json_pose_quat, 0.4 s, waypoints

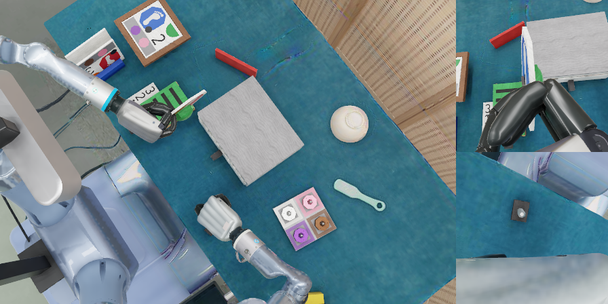R 289 -119 124, -12 9 -99, -44 89 14, 57, tips -25 82 129, -41 127 148, -39 76 93, -50 75 74, -64 75 60. L 342 127 285, 63 4 -78, -7 -99 -11, 6, tips 8 98 112, 33 102 143, 30 71 85, 43 79 70, 57 75 56. Camera 304 -154 1217, 10 14 -99, 82 -58 0
{"right": {"position": [0.289, -0.119, 0.124], "rotation": [0.048, 0.230, -0.970, -0.059], "gripper": 0.057, "thumb": [-0.025, 0.082, 0.129], "index": [-0.041, 0.127, 0.148], "middle": [-0.039, 0.076, 0.093], "ring": [-0.050, 0.075, 0.074], "little": [-0.064, 0.075, 0.060]}, "left": {"position": [0.342, 0.127, 0.285], "rotation": [0.039, -0.941, 0.053, -0.332], "gripper": 0.006, "thumb": [0.008, 0.098, 0.112], "index": [0.033, 0.102, 0.143], "middle": [0.030, 0.071, 0.085], "ring": [0.043, 0.079, 0.070], "little": [0.057, 0.075, 0.056]}}

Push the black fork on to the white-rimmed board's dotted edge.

{"right": {"position": [0.292, -0.136, 0.056], "rotation": [0.210, 0.105, -0.972, 0.022], "gripper": 0.054, "thumb": [-0.026, 0.082, 0.129]}, "left": {"position": [0.344, 0.133, 0.284], "rotation": [0.041, -0.942, 0.045, -0.331], "gripper": 0.000}}
